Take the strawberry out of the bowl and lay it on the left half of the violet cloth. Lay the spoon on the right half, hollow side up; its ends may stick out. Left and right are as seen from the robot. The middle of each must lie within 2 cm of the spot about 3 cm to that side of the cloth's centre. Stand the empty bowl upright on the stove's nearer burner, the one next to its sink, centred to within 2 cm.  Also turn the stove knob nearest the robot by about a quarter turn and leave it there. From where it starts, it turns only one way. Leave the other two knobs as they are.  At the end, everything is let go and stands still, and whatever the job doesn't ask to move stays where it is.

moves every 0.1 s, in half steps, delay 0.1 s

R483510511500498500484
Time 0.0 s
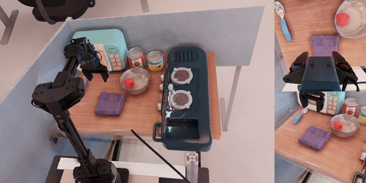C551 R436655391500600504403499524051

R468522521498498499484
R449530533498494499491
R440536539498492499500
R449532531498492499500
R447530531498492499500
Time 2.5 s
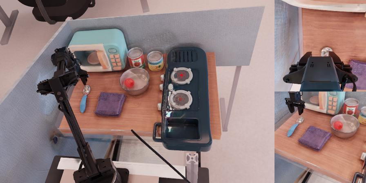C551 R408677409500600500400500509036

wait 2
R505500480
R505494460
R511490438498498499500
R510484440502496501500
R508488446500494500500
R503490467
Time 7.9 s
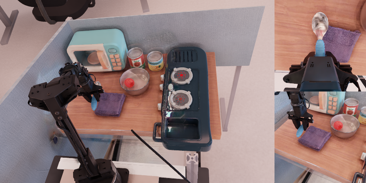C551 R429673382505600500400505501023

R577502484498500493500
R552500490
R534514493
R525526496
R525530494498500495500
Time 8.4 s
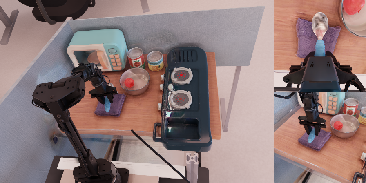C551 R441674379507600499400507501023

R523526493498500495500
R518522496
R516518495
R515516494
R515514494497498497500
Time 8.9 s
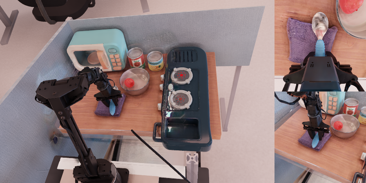C551 R444679379508600500400508502023

R508506501
R500498506501498498500
R501498504
hold
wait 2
R502500501501498498514
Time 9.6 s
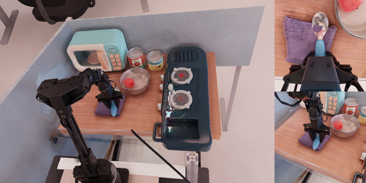C551 R445680378509600498400509502023

R501500503501500498508
hold
hold
hold
hold
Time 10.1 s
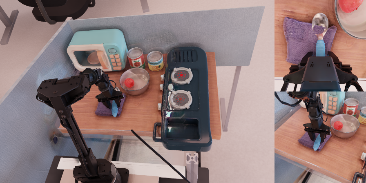C551 R445680378509600499400509502031

hold
R506482500497508497500
R510466497494516494500
R521462501493526489500
R529466501492532487500
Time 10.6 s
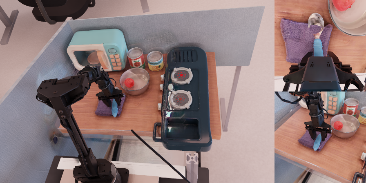C551 R447677378512599494401513509031

R535472501492532487500
R542478500490534486500
R544480500490536486500
R543484498490536486500
R545484498490536486500
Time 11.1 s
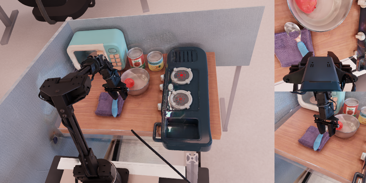C551 R455670379521596482410526535031

R545486498487534487500
R545486498487536487500
R543488498488536485500
R545488498488536485500
R545488498489536488500
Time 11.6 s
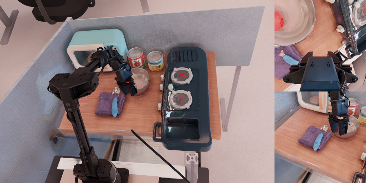C551 R465666379525590466429541557031

R546486497489536488500
R546486497488536485500
R546490497488536485500
R546496497489536488500
R547504493489536488500
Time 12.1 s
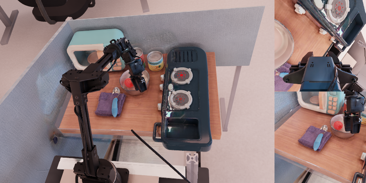C551 R475662379523584450455554571031

R547508493487536487500
R537524489487536487500
R531534489487536487500
R518538489487536487500
R511538491489532490500
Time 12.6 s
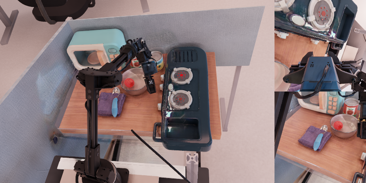C551 R484667378515576437485565575031

R505528491491520495500
R503522492495516496500
R504518495497516497500
R502518494496514499500
R503518492496514499500
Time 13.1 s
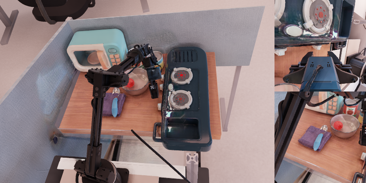C551 R486673376510571431502569572031

R500516494496514499500
R499516496497512501500
R497510497499506502500
R492502497499500502500
R494500500
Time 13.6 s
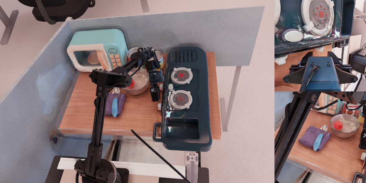C551 R486676376506570429509571570031

R496500501
R496500499
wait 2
R496500499
R496500499
hold
R499512489499502502505
R502520482499502502505
R503520480
R504516482
R506514483
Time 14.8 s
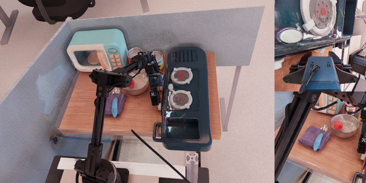C551 R485679373506568427507572569035

R505510485
R505510487500504500500
R506508489
R501504496
R497502501502500501500
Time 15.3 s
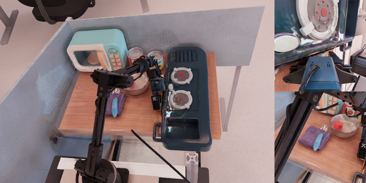C551 R486682370505568427508573568035

R499502504
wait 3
R500502500500500500464
R499502502500500500464
R499500502500500500474
R499500502500500500474
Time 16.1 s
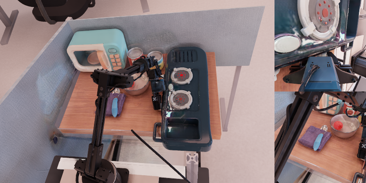C551 R486682371505569428508572569027

R500500500500500500474
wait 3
R500500500517500499490
R497502501533500496490
R499500502542500495490
R500498500540500495490
R499498502542502495490
R497498501542502495490
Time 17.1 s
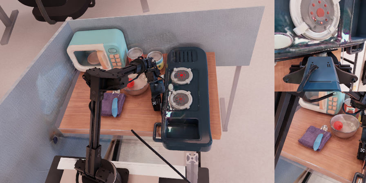C551 R486682371509586449510550586027

R500498500542502495490
R500498500540502495490
R498500499540502495490
R496498499540502495490
R498498499542502495490
